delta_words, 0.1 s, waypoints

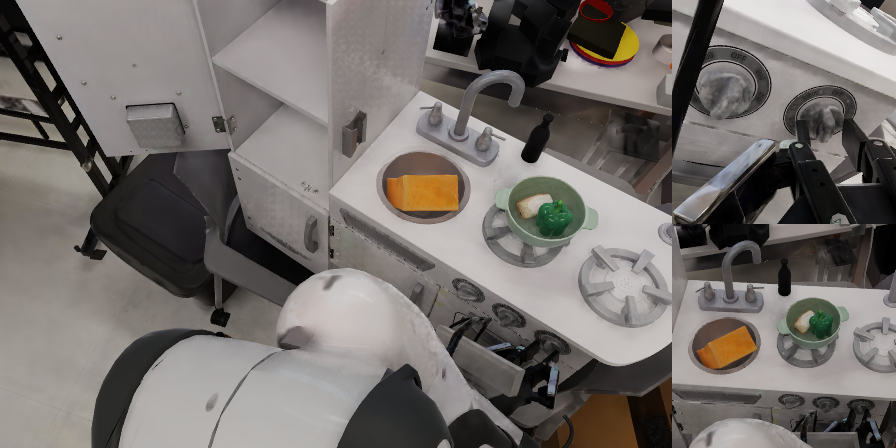R 325 847 269, 78 29 56, 63 -47 -62, 30. Camera 1064, 0 86 51, 100 0 0

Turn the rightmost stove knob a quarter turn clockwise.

R left 3 up 1 near 1 tipaway 0 open 1
